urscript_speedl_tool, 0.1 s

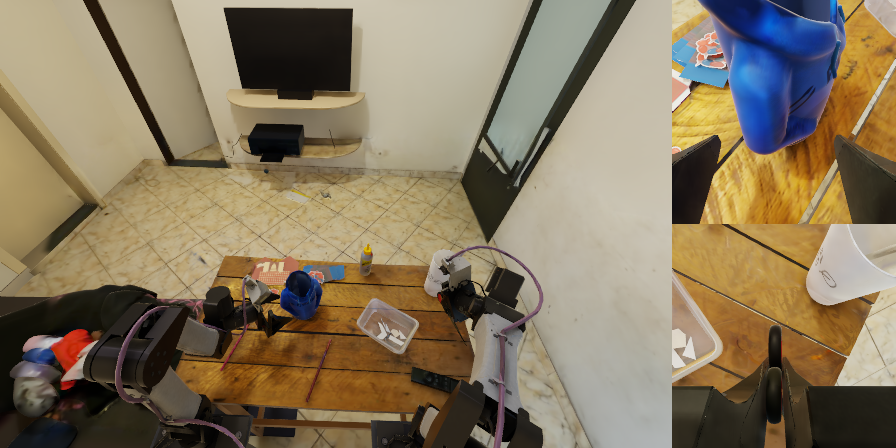R 299 680 374, -23 64 74, 92 -11 39, 8. L -167 766 403, 83 22 51, 53 -4 -85, 86. Camera 832, 0 71 71, 100 0 0

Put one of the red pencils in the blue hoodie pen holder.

speedl(in_tool([0.060, -0.053, -0.008, 0.17, 0.15, -0.03]), a=5) # right
rq_move(255) # right
speedl(in_tool([-0.010, -0.015, -0.117, 0.09, -0.24, -0.15]), a=5) # left
rq_move(12) # left
